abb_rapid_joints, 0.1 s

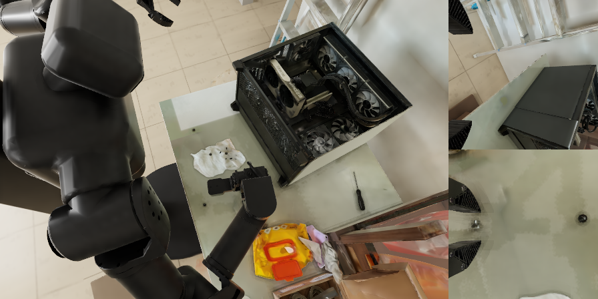R joints -11 -35 34 -105 59 -44 88, 289 -163 28, 0 0 -100, 18 98 0, 37. L joints 59 38 62 -108 37 14 -60, 265 544 258, 71 -40 -58, -49 -87 -1, 105. Camera 154 -323 952, 12 36 -92, 94 -33 0
T_ROB_R: MoveAbsJ [-10.6,-34.8,33.8,-104.5,59.1,-43.7,88.1], vmax, fine, tool0;
T_ROB_R: g_MoveTo 37.3;
T_ROB_L: MoveAbsJ [59.1,38.4,61.9,-107.9,36.5,14.5,-59.7], vmax, fine, tool0;
T_ROB_L: g_MoveTo 105.2;

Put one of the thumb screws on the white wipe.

T_ROB_R: MoveAbsJ [-10.7,-34.6,34.1,-103.9,59.6,-43.7,87.6], vmax, fine, tool0;
T_ROB_R: g_MoveTo 35.6;
